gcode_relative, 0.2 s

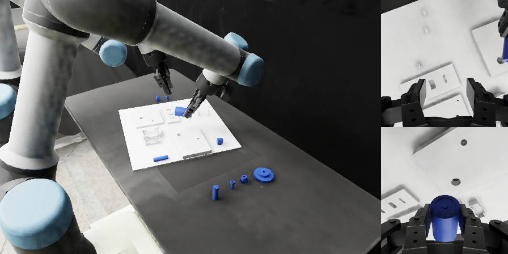R 533 4 118, -32 38 -87, -76 -65 0, 31. L 536 139 149, 26 -24 -94, -64 -77 2, 46. Camera 19 -702 660, 49 66 -57, 81 -59 0

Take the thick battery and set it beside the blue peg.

T1 G91 G1 X0.0 Y0.0 Z0.0 A0.0 B0.0 C0.0 S0.0
T2 G91 G1 X-22.8 Y-48.0 Z1.4 A-3.0 B-4.4 C-5.1 S45.6
